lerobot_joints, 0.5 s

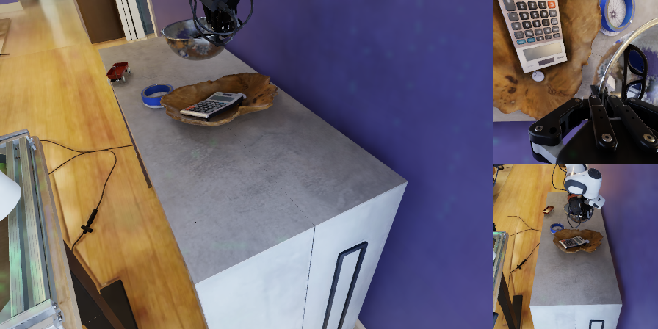R joints 22 24 -8 -115 37 136 -23, 569 213 166, -7 37 -93, -17 91 37, 8. Camera 206 -532 432, 38 67 -64, 84 -53 -6
{"j1.pos": 21.7, "j2.pos": 24.2, "j3.pos": -7.9, "j4.pos": -114.9, "j5.pos": 36.5, "j6.pos": 135.6, "j7.pos": -23.5, "grip.pos": 9}

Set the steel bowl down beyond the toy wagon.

{"j1.pos": 26.8, "j2.pos": 27.7, "j3.pos": -6.0, "j4.pos": -109.9, "j5.pos": 35.6, "j6.pos": 137.4, "j7.pos": -14.7, "grip.pos": 0}
